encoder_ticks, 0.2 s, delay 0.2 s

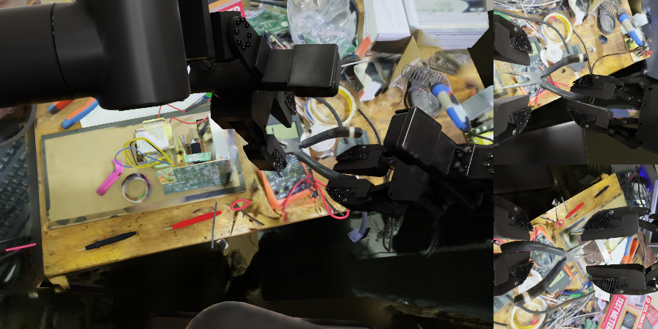R joints 47 -119 -28 -137 -81 18 1, 342 -94 173, 22 60 -77, 94 -34 0, 16. L joints 81 144 86 -115 58 56 -38, 386 -10 207, -7 -42 -90, -99 15 0, 42. Camera 160 35 814, 29 1 -96, 4 -100 0
2582,694,1725,492,1128,2257,2063,16,2974,3683,3022,737,2713,2684,1621,42

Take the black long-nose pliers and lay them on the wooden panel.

2582,694,1725,492,1128,2257,2063,0,3014,3705,2997,762,2682,2654,1642,43
